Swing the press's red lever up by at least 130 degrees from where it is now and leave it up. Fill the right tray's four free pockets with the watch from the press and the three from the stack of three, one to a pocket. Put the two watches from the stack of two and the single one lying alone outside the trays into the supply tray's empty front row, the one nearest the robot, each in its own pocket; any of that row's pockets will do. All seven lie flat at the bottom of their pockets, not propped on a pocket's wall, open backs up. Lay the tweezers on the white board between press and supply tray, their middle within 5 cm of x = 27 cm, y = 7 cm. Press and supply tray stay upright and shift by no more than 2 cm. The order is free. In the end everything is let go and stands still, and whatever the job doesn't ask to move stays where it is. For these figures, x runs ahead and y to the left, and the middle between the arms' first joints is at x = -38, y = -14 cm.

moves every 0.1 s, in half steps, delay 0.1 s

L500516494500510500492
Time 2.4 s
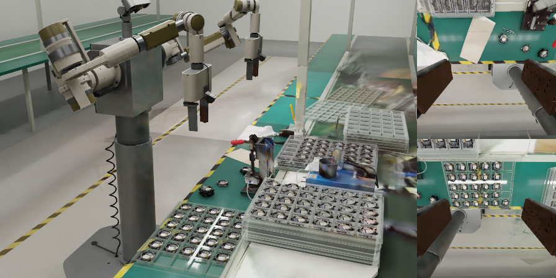C520 R496613602502600500466500406085 L551614778498600498465498406084

L502532489500516500492
L500558477500530500483
L499580468500544500483
L496590465502548499483
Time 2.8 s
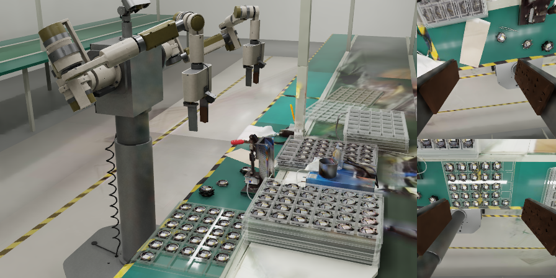C520 R496613602502600500466500406085 L551623773498600498447497415065

L498590465502548499483
L498592465500550500483
L497594463500550500483
L497594463502550499488
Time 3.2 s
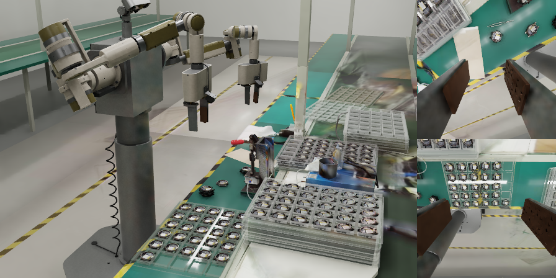C520 R496613602502600500466500406085 L550643765498600499418498442038

L495592463502548499495
L495594462501550502500
L497592463501550502500
L499596462500550500500
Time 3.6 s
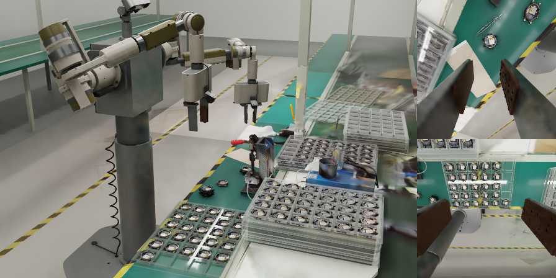C520 R496613602502600500466500406085 L548662756498600500402498480031

L497594461500548500500
L497592461502548499500
L497594461502550499500
L497592461500550500500
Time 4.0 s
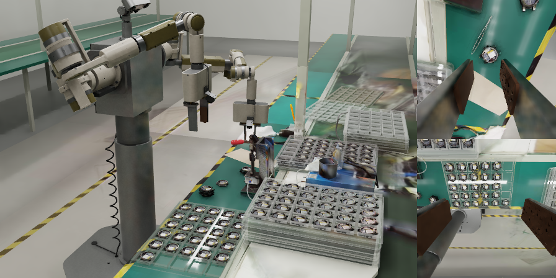C520 R496613602502600500466500406085 L548682746499600500402499520030

L497592461500548500500
L497592461500546500500
L497590463500546500500
L498572475500530500500
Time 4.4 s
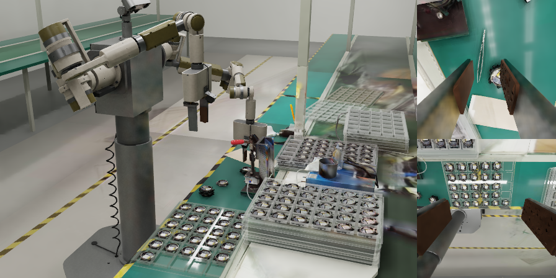C520 R496613602502600500466500406085 L547701737500600499417500556030

L498554488500516500500
L504530499502506499500
L504510505
L504502505
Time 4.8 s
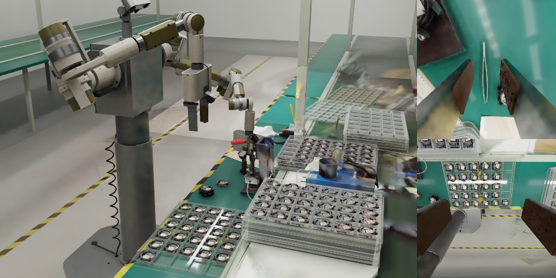C520 R496613602502600500466500406085 L546710734499600499425500566030

L506502504
L506502504
L506502504
L503502503
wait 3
R507512519502508506492 L505516502
R512524538504516511492 L510532505
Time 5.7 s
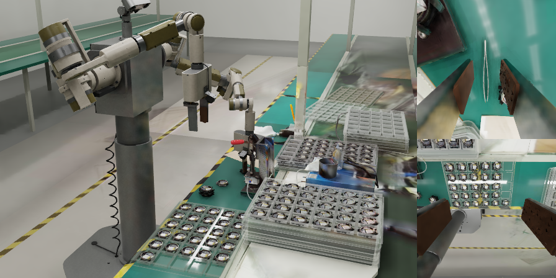C520 R496613603501600500465500406082 L547711734500600500424500565030

R521544571509528518483 L506534504500500500492
R528560594513540525483 L501530502500500500492
R532568606518542527483 L498516501500500500484
R533570609520542527483 L498504501500500500485
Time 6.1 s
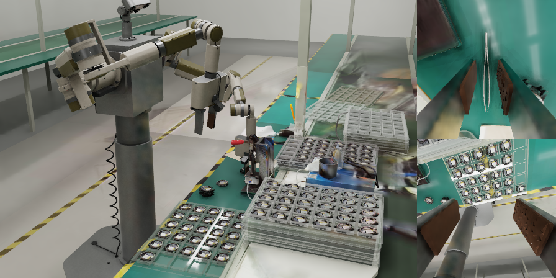C520 R501623618488599509443501418061 L548717735500600500424500564019

R533570609521544524483 L500500500500500500489
R532568606521544522483 L500500500500500500492
R532570606525542521483 L502478499500500500493
R530570608528542518483 L504454499500500500494
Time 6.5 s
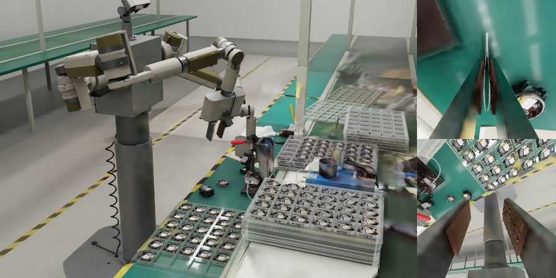C520 R509637641478592531418501442035 L548716735500600500424500565006

R530570606529544515483 L539430497500486500495
R530570602528544513485 L573418495500472500494
R532572601529544511488 L589412493499468498495
R530572600531542508491 L593412494499468498495
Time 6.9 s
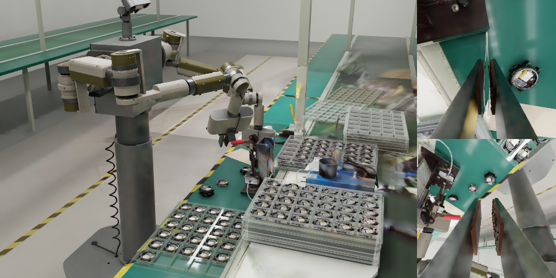C520 R517651664485581557404501474009 L558702734500600500416500554006

R526572597530542506495 L598418490500464500495
R530572600531544504500 L603422486500462500495
R525574599532542501500 L595478470499466498495
R524576597532542499500 L584534455499468498495
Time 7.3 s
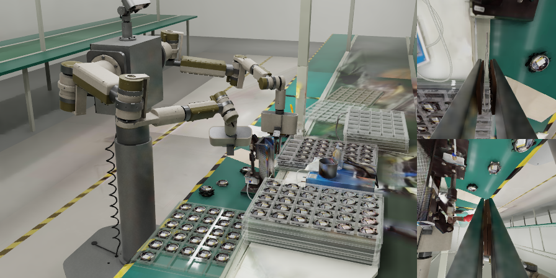C520 R525666687507564577400501508000 L580686732500600500404500529006

R526570601526538497500 L546582451500480500495
R526562603522534496500 L517610452500492500495
R524534596514518497500 L504600471
R520512584504504499500 L498582482
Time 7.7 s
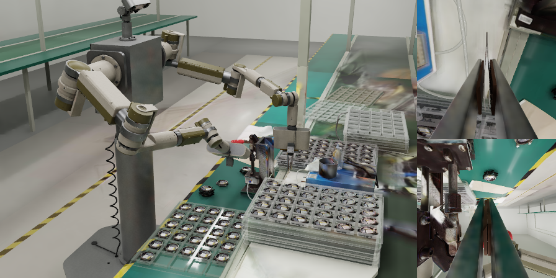C520 R533679707531548582406500535000 L589703723500600499401501516006

R515488558 L497554492
R501476533 L497530499
R492470518 L499512498
R484468508 L500504500
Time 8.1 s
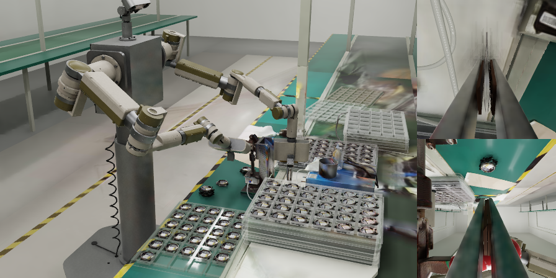C520 R534677718532548582407500536000 L589713721500600500401500516006

R480458509
R476448511
R485438505
R492432503
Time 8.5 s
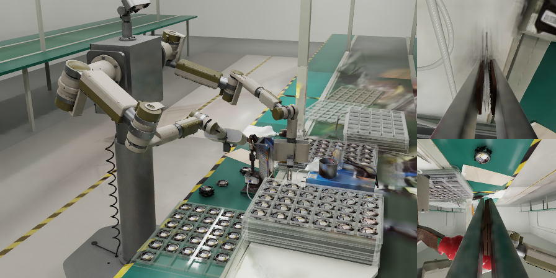C520 R530667720532548582407499537000 L589714721500600500401500516006

R508430497
R519430493
R531436487
R543442483
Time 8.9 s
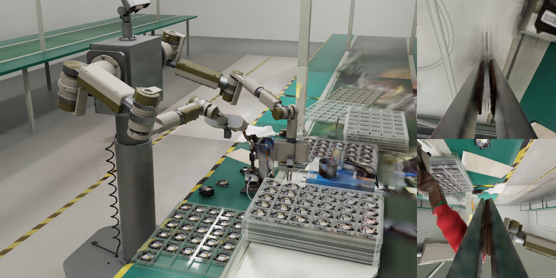C520 R532653719532548582407499536000 L589714721500600500401500516006

R550452480
R554458478
R560470476
R563480475
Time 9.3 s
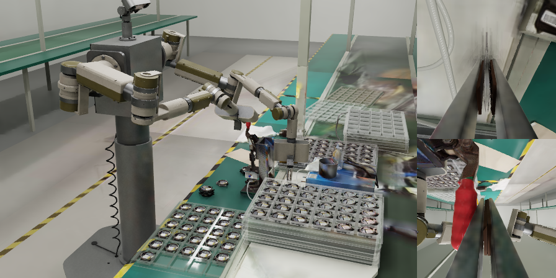C520 R542644715531547582407499536000 L589714721500600500401500516006

R559492475
R550500480
R528502490
R506500498
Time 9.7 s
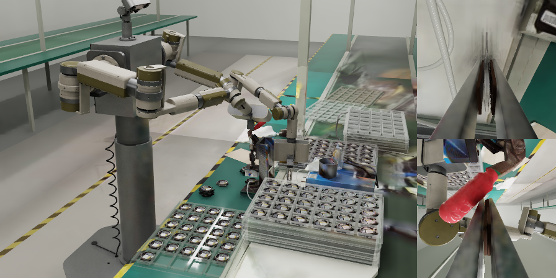C520 R553642710532547582407500536000 L589714721500600500401500516006

hold
hold
R488492490 L500498500500498500517
R475482479 L500496500500498500517
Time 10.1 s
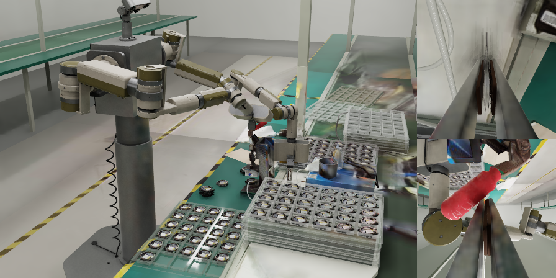C520 R553642710532547582407500536000 L589714721500600500401500516010

R460502453495506504540 L499480503500500500506
R446524428488514507540 L499462503
R450546450480520509540 L486464537500518500540
R454558485474524511527 L468478571500538500540
